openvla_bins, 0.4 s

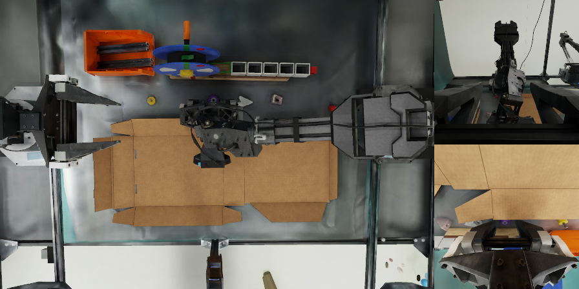R -14 -107 842, -2 -41 91, -100 2 -1, 44. L -179 -36 533, 100 2 0, -2 100 3, 54. Camera 864, 1 3 -100

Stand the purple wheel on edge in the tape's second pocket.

128 128 128 128 128 128 215 128 128 128 128 128 128 255
